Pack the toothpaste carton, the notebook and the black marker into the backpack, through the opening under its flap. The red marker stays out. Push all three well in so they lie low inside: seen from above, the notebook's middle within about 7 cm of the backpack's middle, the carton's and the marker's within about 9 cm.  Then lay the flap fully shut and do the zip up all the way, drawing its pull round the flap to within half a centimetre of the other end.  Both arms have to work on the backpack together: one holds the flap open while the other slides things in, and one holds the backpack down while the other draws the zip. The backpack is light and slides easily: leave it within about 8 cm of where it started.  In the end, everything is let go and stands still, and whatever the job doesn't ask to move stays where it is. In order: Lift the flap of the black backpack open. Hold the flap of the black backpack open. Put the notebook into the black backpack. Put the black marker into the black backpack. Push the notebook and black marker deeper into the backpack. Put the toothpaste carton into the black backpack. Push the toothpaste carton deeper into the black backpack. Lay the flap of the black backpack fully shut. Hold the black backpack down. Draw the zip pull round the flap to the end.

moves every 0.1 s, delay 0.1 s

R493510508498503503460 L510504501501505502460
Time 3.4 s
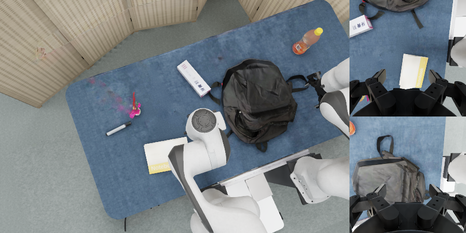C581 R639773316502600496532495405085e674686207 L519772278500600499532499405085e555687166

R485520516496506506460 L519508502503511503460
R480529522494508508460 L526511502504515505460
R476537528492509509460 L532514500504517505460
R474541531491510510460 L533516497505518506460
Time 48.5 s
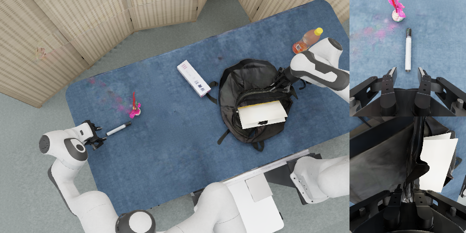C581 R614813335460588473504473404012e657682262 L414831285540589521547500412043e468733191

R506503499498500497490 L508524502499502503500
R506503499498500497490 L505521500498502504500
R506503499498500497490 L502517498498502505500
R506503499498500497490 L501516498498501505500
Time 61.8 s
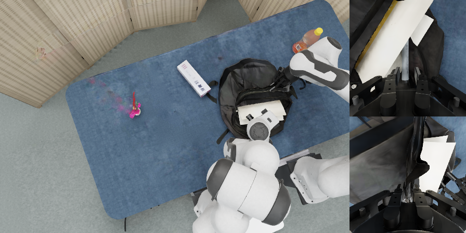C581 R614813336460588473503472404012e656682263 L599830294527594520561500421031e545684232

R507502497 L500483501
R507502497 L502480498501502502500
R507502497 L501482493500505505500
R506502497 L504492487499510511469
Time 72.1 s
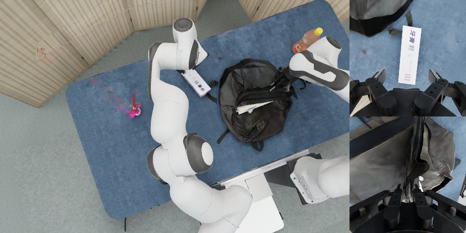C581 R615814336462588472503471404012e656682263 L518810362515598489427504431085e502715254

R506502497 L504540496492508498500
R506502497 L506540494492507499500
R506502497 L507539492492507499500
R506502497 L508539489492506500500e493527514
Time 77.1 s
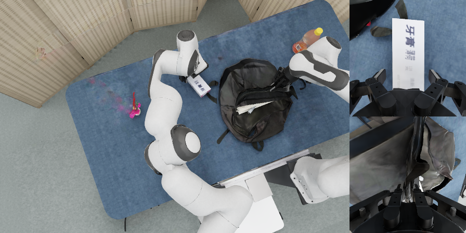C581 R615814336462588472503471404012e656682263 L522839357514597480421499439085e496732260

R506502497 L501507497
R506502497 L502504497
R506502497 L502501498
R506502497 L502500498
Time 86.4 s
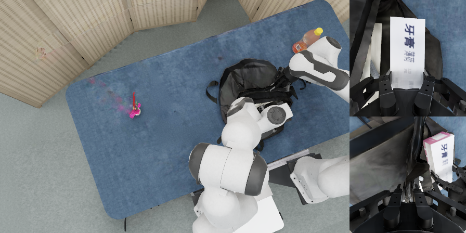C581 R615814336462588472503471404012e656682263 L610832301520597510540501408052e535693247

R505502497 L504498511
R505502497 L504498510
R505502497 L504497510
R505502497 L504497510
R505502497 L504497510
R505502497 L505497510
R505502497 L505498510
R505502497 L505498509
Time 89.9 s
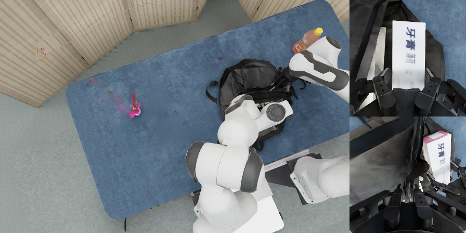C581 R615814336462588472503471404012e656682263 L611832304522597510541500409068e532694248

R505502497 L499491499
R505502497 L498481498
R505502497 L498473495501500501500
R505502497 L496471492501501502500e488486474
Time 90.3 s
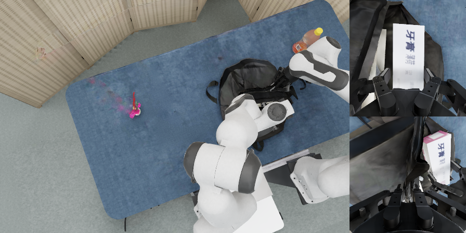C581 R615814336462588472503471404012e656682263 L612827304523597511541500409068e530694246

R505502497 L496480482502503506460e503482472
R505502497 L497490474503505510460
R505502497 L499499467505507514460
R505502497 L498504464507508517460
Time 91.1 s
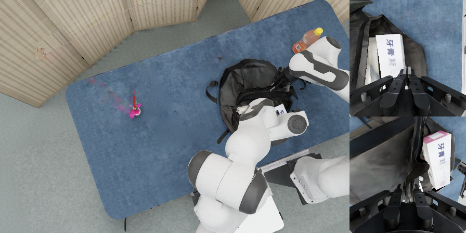C581 R615814336462588472503471404012e656682263 L618821293511598516528512405001e535688238

R505502497 L489525487506502511500
R505502497 L488529492504501508500e512507516
R505502497 L490528497503500506499e498514525
R505502497 L493525501501499503499
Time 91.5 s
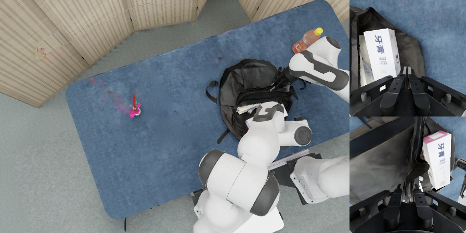C581 R615814336462588472503471404012e656682263 L616827290503598522524521405001e539688240

R505502497 L498520506
R505502497 L500517510497500499499e474527536
R505502497 L500513514e471528534
R505502497 L500511516
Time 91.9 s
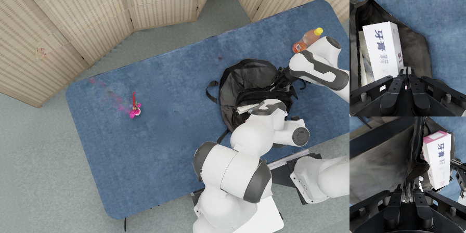C581 R615814336462588472503471404012e656682263 L614831294502597523524522406001e535693247

R505502497 L500508516497499499499
R505502497 L500507516e472528525
R505502497 L499507516e472528523
R505502497 L499507515497502500499
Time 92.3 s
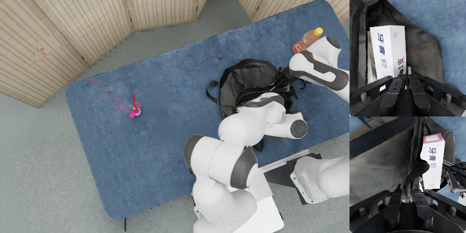C581 R615814336462588472503471404012e656682263 L613832302501597524527523406001e529699253

R505502497 L501506511497502499499
R505502497 L501506509497503499499e475528518
R505502497 L501503501498504500499e477524513
R505502497 L502501493498504500499
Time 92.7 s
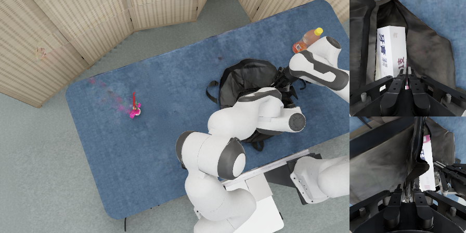C581 R615814336462588472503471404012e656682263 L613832306501597523528522406001e522705257

R505502497 L503500489497504500499
R505502497 L503499487498504501499e485512504
R505502497 L501499489498504501499e487512504
R505502497 L501499490498504501499
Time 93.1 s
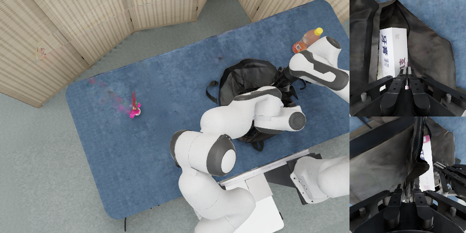C581 R615814336462588472503471404012e656682263 L613830306502597523527522406001e518709259

R505502497 L501502492497503500499
R505502497 L500504494497503501499
R505502497 L500508496498504501499e490517508
R505502497 L500510497498504502499e489520511
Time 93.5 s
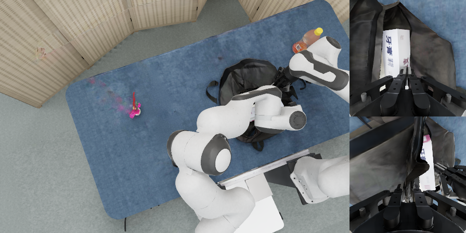C581 R615814336462588472503471404012e656682263 L613830307502597523529521407001e515711259

R505502497 L500513499497504501499
R505502497 L500515500497504500499
R505502497 L500515500497504500499
R505502497 L498515502498504501499e491522511
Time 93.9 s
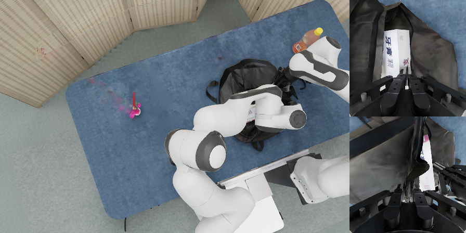C581 R615814336462588472503471404012e656682263 L614830308503597523529521406001e513715261

R505502497 L497515504498504502499e492522511
R505502497 L496514503498504502499
R505502497 L496513506498504502499
R505502497 L495511508498504502499
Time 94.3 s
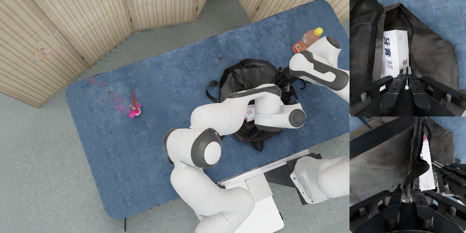C581 R615814336462588472503471404012e656682263 L614832309504598522529520406001e511719263

R505502497 L494510507499504503499e494516507
R505502497 L494510506499504503499e496513506
R505502497 L494509505500504503499
R505502497 L494509505500504503499
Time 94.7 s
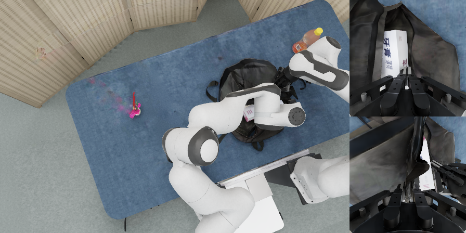C581 R615814336462588472503471404012e656682263 L615832310504598521529519406001e510721264

R505502497 L493508504500505503499
R505502497 L493508504500505503499
R505502497 L493508504500505503499
R505502497 L493508504500504503499
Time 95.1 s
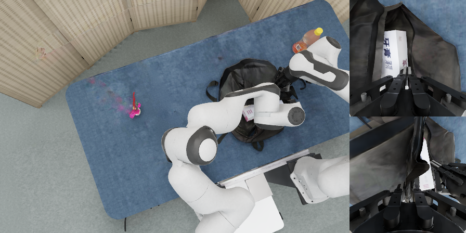C581 R615814336462588472503471404012e656682263 L615832310504598521529519406001e509722264

R505502497 L493508504500504503499
R505502497 L493508503500504503499
R505502497 L494506495500504503499
R505502497 L494504487500504503499
R505502497 L494502480500506504499
R505502497 L494500474500507505499e494498495
R505502497 L493498473501512507499e495497495
R505502497 L494498473502517509499
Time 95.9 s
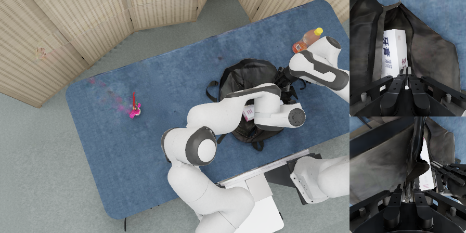C581 R615814336462588472503471404012e656682263 L614831309502597523526522406001e508722263

R505502497 L496498475502523510499
R505502497 L496499476501527511499
R505502497 L495499478502528513499
R505502497 L493499479503529514499
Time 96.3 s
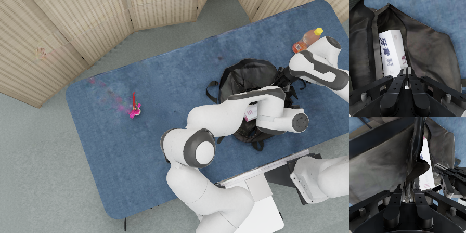C581 R615814336462588472503471404012e656682263 L613828307500596526506526404001e508721263

R505502497 L492499480503529514499e504488494
R505502497 L491498480504529515499e505486493
R505502497 L490498481504529515499
R505502497 L491498480504529515499
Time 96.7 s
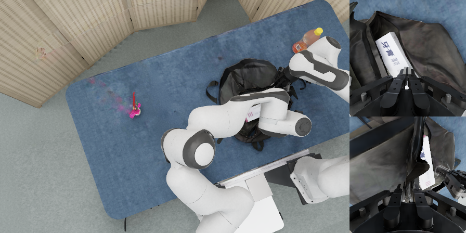C581 R615814336462588472503471404012e656682263 L613826307497595532480531407001e508720262

R505502497 L491499480504530516499
R505502497 L490499480504530516499
R505502497 L489499480504530517499
R505502497 L487499481505529518499
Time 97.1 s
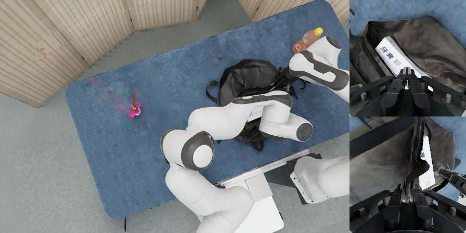C581 R615814336462588472503471404012e656682263 L613823307497593537454531417001e507719261

R505502497 L486498481506529518499
R505502497 L486498481506529518499e509472484
R505502497 L486499481506529518499e508472483
R505502497 L486500481505529518499
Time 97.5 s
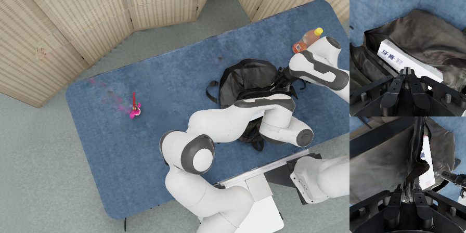C581 R615814336462588472503471404012e656682263 L612820307497590544432530433001e506717259

R505502497 L486501480505529518499
R505502497 L486501480505529519499
R505502497 L487501480505529518499
R505502497 L488502479505530518499
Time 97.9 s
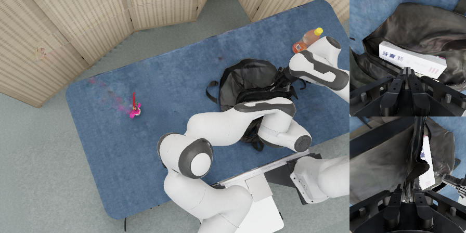C581 R615814336462588472503471404012e656682263 L610817307498587550415525453001e504715256

R505502497 L489503479505530518499
R505502497 L489504478504530518499
R505502497 L488504479504529518499
R505502497 L488505480504528518499
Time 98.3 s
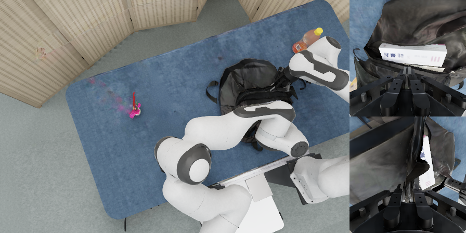C581 R615814336462588472503471404012e656682263 L609814307502583556404517477001e503712252

R505502497 L487505483504525516499
R505502497 L487506485504523515499
R505502497 L486506489504518513499
R505502497 L486507491503515512499
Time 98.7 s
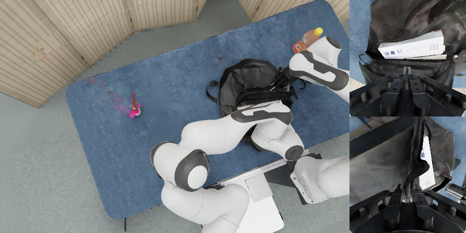C581 R615814336462588472503471404012e656682263 L607811310505579561401510496001e500710248

R505502497 L488509489502512511499
R505502497 L490510488501509509499
R505502497 L491511487500508508499
R505502497 L492512487500507508499
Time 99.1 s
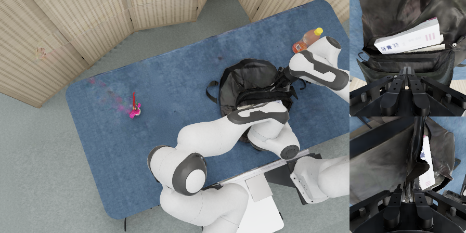C581 R615814336462588472503471404012e656682263 L605809313506577564400507501001e499709246

R505502497 L492512487500506508499
R505502497 L492512488500506508499
R505502497 L493512488500506507499
R505502497 L494512487499506507499
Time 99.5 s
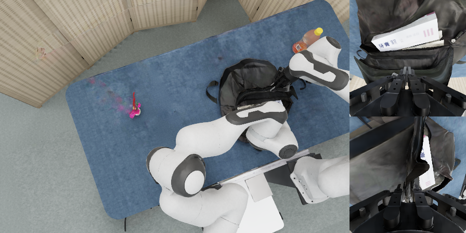C581 R615814336462588472503471404012e656682263 L603808315506576565400506502001e498709245

R505502497 L496513485499506507499
R505502497 L497514484498506507499
R505502497 L498515483498506507499
R505502497 L498515482498506507499
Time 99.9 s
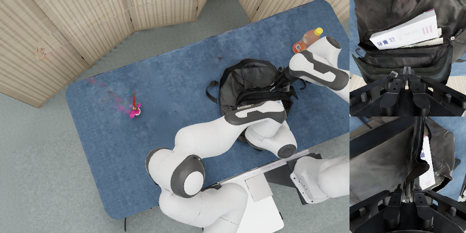C581 R615814336462588472503471404012e656682263 L603807315506575566400507502001e498709244

R505502497 L498515482498506507499
R505502497 L498515482498506507499
R505502497 L498515482498506507499
R505502497 L498515482498506507499
R505502497 L496515484498505508499
R505502497 L493513488499503507499
R505502497 L493509494499501506499
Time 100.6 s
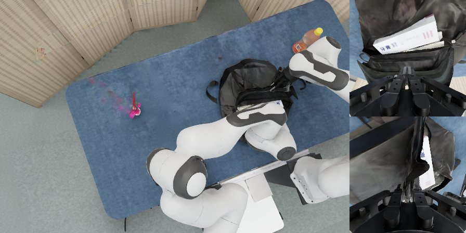C581 R615814336462588472503471404012e656682263 L604810311508576565400504507001e499707243

R505502497 L494506498499500504499
R505502497 L495505499499499504499
R505502497 L495505499499499503499
R505502497 L495505499499499503499
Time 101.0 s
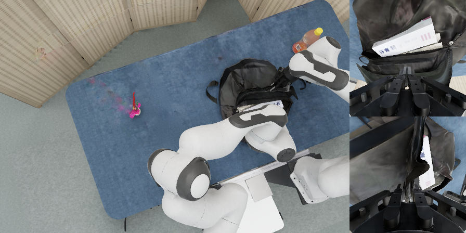C581 R615814336462588472503471404012e656682263 L604810311507576565400503508001e501705243

R505502497 L495505499499499503499
R505502497 L495505499499499503499
R505502497 L495505499499499503499
R505502497 L496505499499499503499
R505502497 L497504499
R505502497 L499503498
R505502497 L500502498
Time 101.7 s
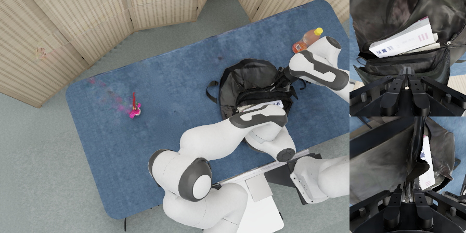C581 R615814336462588472503471404012e656682263 L602811311505576565400500508001e501704243

R505502497 L501502498
R505502497 L501502498
R505502497 L502502498
R505502497499500500539 L502502498
R505502497499500500539 L502502498
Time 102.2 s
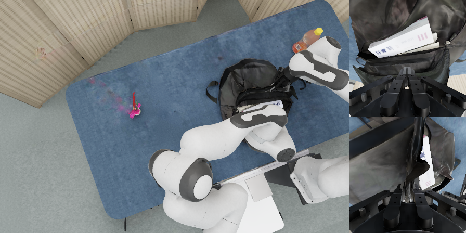C581 R615814336462588472503471404012e656682263 L602811311505576565400500508001e502704242

R505502497499500500539 L501502498
R504499499500500500527 L501502498
R503495502501501501515 L501501499
R502492503
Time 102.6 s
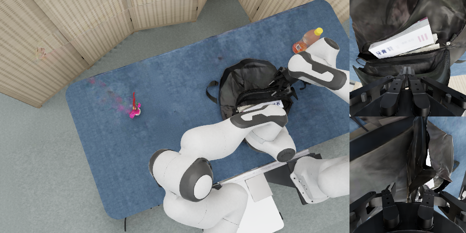C581 R616816334463588470503469405051e656683264 L602811311505576565400500507001e502704243

R501491503
R500491503
R500491503
R500491503
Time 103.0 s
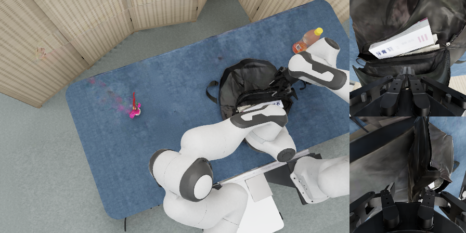C581 R616816334463588470503469405051e656683264 L602811311505576564400500507001e502704243

R500491502
R499492502
R499494500
R499497499
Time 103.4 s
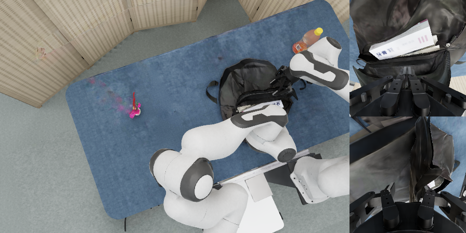C581 R616814335462588472503471404051e656682263 L602811310505577564400500507001e502704243

R499498498
R499496493501500503500
R498493488502501506500
R498490483503502509500
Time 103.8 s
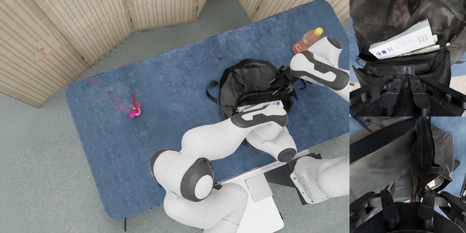C581 R616814335462588472503471404051e657682262 L602811311505577564400500507001e502704243

R498487478504503512500
R499487476504503512500
R500487475505503511500
R500489475504503509500
